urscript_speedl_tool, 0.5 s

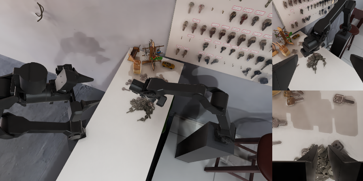R 51 827 393, -2 93 37, 88 20 -44, 16. L -157 481 248, 81 51 30, 36 -1 -93, 86. Camera 883, -2 89 46, 100 2 0

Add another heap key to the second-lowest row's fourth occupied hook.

speedl(in_tool([-0.176, 0.052, -0.034, -0.34, 0.07, 0.01]), a=5) # right
rq_move(206) # right
speedl(in_tool([0.000, 0.000, 0.000, 0.00, 0.00, 0.00]), a=5) # left
rq_move(0) # left
